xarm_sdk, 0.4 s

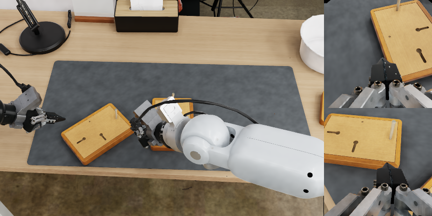R 606 110 59, 49 59 -64, 76 -64 0, 0. L 634 304 57, 38 -67 -64, -87 -50 0, 0. Camera 78 17 841, 61 2 -79, 3 -100 0
right.set_servo_cartesian([605.7, 109.6, 58.7, -179.8, -50.0, 49.7])
right.set_gripper_position(0)
left.set_servo_cartesian([634.4, 304.2, 56.6, 179.6, -50.0, -59.9])
left.set_gripper_position(0)

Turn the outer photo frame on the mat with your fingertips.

right.set_servo_cartesian([600.3, 112.3, 36.9, -179.9, -49.9, 50.0])
left.set_servo_cartesian([638.7, 306.4, 37.1, 179.9, -50.1, -65.1])
